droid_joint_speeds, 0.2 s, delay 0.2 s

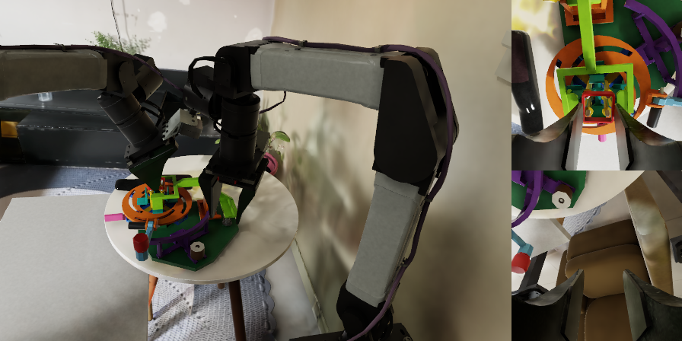R joints 39 94 84 -80 1 67, 196 -114 161, 1 -1 -100, -47 -88 0, 41. L joints -34 124 112 -60 26 54, 362 4 118, -3 -51 -86, -100 4 1, 33. Camera -269 -20 560, 80 -24 -55, -21 -97 11

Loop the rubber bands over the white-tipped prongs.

[0.00, 0.00, 0.00, 0.00, 0.00, 0.00, 0.51, 0.00, 0.00, -0.04, 0.05, 0.00, 0.00, 1.00]
